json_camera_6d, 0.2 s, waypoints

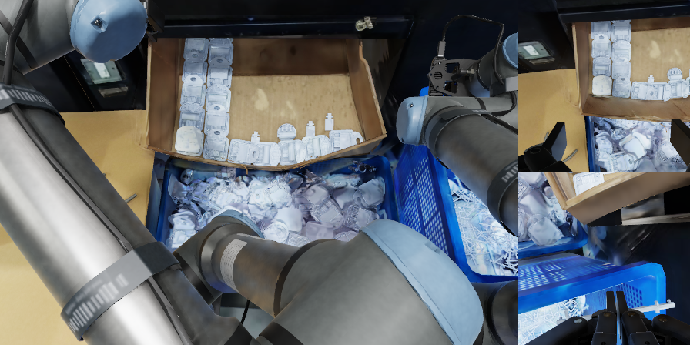R 424 -154 826, 5 8 100, 14 -99 8, 3. L -222 -233 610, 2 5 100, 100 4 -2, 88. Camera 856, -3 -56 -83
{"right": {"position": [0.424, -0.154, 0.826], "rotation": [-0.989, -0.132, 0.064, 0.137, -0.988, 0.076], "gripper": 0.003}, "left": {"position": [-0.222, -0.233, 0.610], "rotation": [0.036, -0.998, 0.045, 0.999, 0.035, -0.022], "gripper": 0.088}}

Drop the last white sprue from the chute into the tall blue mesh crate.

{"right": {"position": [0.495, -0.135, 0.841], "rotation": [-0.989, -0.132, 0.065, 0.136, -0.988, 0.076], "gripper": 0.000}, "left": {"position": [-0.222, -0.233, 0.610], "rotation": [0.036, -0.998, 0.044, 0.999, 0.035, -0.022], "gripper": 0.088}}
